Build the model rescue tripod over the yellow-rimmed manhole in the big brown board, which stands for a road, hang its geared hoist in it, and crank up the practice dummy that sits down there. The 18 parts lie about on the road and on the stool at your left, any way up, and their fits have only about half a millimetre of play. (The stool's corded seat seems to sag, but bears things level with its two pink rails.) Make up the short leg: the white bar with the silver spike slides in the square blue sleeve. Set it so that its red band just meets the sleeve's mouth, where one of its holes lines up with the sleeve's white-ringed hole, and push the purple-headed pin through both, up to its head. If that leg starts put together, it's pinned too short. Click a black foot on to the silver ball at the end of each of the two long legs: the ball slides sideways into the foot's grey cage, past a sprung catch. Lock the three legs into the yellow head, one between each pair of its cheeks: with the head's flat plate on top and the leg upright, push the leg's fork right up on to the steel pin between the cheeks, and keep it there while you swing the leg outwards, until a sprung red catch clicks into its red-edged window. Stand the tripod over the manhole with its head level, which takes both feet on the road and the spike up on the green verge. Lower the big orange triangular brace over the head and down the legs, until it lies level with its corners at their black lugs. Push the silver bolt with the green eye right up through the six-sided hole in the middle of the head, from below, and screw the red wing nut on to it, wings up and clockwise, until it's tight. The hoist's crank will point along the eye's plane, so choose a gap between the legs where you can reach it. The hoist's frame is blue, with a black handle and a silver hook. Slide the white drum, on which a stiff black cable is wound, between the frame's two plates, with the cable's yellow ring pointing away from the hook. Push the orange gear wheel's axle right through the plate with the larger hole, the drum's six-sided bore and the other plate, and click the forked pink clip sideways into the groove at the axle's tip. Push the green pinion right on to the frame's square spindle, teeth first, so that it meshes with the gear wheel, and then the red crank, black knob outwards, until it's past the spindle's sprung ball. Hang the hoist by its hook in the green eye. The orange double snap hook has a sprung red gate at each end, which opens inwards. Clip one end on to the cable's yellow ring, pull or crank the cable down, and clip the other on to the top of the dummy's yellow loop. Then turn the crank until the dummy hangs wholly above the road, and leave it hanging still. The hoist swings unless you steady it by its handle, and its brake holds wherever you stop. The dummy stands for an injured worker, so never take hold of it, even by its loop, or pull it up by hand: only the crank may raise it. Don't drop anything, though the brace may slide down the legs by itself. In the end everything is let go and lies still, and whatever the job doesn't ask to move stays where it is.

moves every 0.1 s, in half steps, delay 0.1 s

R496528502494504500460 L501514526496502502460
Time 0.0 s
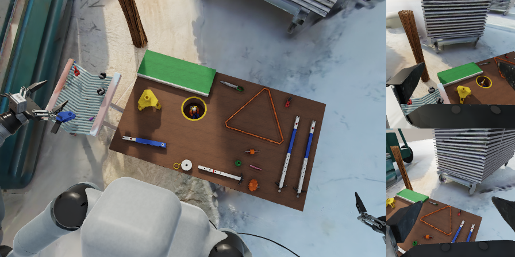C576 R634711261481525595598496520102e574720146 L393716339563528572575499434102e353726203

R490556504488506501460 L500528554492502502460
R482572507484506503460 L499538566490502502464e452440550
R486544507490502502460e485474483 L496526540494502502483e471438521
R486544505490504500472e485470483 L498530538492502502494
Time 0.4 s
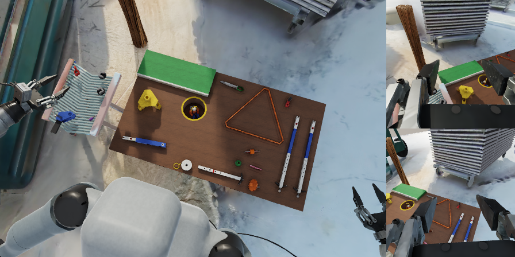C576 R632722262486533593599498516045e570719144 L394721350564533569574498433057e347719212

R490560504486506501484 L498532554492502502500
R482570507484506503495 L501536564490502504500e465456568
R488544505490504502500 L496524540494500502500e478456537
R486544505490504500500 L496526538492502504500
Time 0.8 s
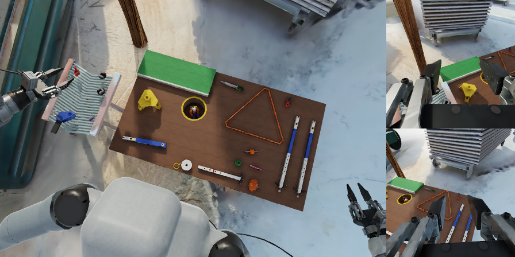C576 R631732263488540591599500512035e568716141 L394726359564537567573496432057e342713220

R488558505488506501500e487484489 L496534552490502506500
R480572507484506503500e487480489 L499542564488504507500
R486546505490502502500 L496530538492502504500
R486544505490502502500 L494532538490502506500e490470548
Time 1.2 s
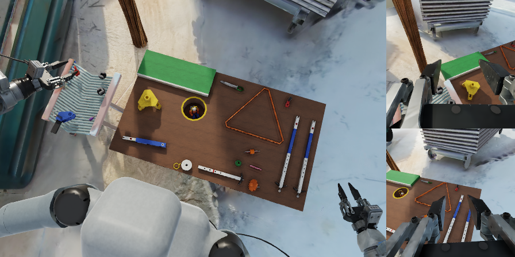C576 R629742264492547588600502508034e566714140 L394732368564543563571495430057e339707232

R488558505488506501500 L498542548486502509500e489464567
R482572507484506501500 L503550558484504511500
R486544505490504502500e498480496 L496532534490502506500
R486542505490504502500e500476496 L496532534490502508500
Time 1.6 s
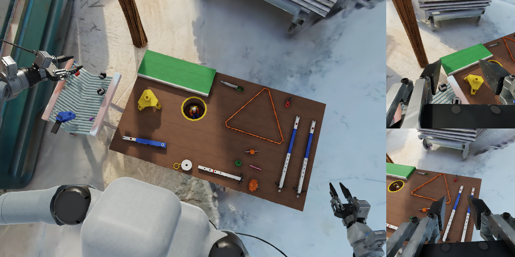C576 R627754264496554584600503503034e565712139 L395741377563553557570493429057e337702247

R486558505486506501500 L496546542487504515500
R478572507484506503500 L504554552483508517500
R484544507492502502500 L497532532488502509500
R484544507490502502500 L495530526488502511500
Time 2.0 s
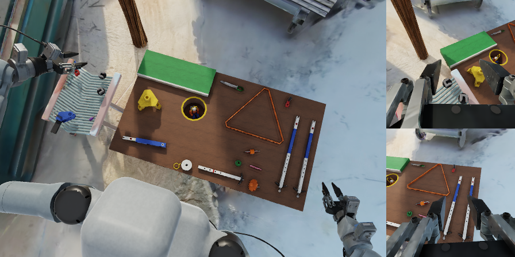C576 R625763265498560580600504499034e566709139 L396748384560563550568493427057e338701258

R488560507486506501500e514472505 L497542528485504517500
R480570509484506501500e518466507 L506544534485506517500
R478572505484504503500 L501540524485504517500
R478572507484506503500 L497540518485502521500
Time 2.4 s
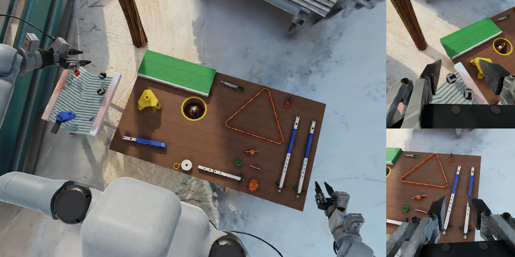C576 R623776266502568573600504494034e569706141 L395757389553575540566493425057e340701270

R480570507486506503500 L505536514485504519500
R478568509486506503500e533476521 L506534508485504519500
R480572509484506503500e541470526 L500534506485504521500
R478572505484504503500 L500530504485500523500
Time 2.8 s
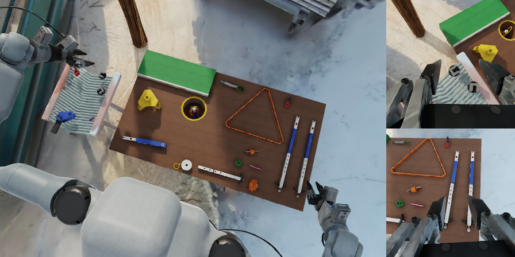C576 R621790268505575566599504488034e575704144 L397765391545584530564494423057e344697281

R480570505484506503500 L498528502483500525500e537388556
R482572507484508503500 L486534499481500533500e549378562
R478568511486506503500e550480542 L474534497481500533500e555386560
R480570507486506503500e554474550 L476530495483502531500
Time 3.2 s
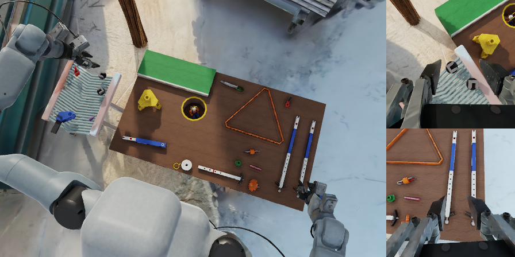C576 R617805270508582556598504481034e584702152 L398771390530594519563496422057e352681292

R482574503482506503500 L488536491485502525500
R486572501484506503500 L498532490485502521500
R488570503484506501500 L495532484485502523500e568440551
R488572503484508501500 L495532482485504525500
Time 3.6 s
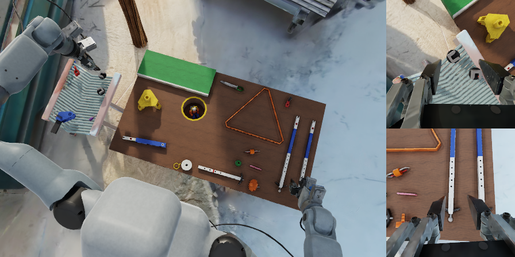C576 R614819270509588546597503475034e594700164 L398776388515599508562497421057e365668302

R486568507484506501500 L495530480485504523500
R488570505484506501500e552490586 L499530474485502521500e582454544
R490572504484506501500 L497528472485502525500e594452544
R490570498484506501500 L495526472485504525500
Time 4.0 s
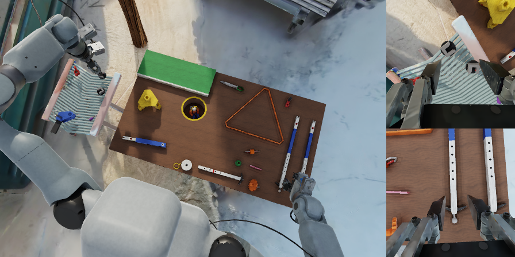C576 R611831272510592537596501471034e602700176 L399781384502600500561499420057e378660309

R498542496490504500500 L495518480491502514500
R504516496 L497518476491500514500e563482523
R506502496 L499520470487500519500e591476530
L501522468487504521500
